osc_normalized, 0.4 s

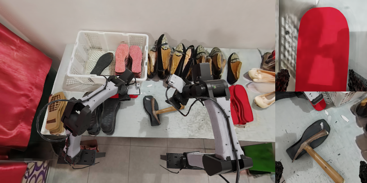R 306 -189 261, 23 46 -86, 89 -46 0, 94. L 388 50 36, 18 -14 -97, -98 -11 -16, 71. Camera 39 -24 916, 38 0 -92, 4 -100 1

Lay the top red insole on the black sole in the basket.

[0.000, 0.000, 0.000, 0.000, 0.000, 0.000, -1.00, -0.082, 0.005, 0.030, 0.005, 0.134, 0.094, -0.51]
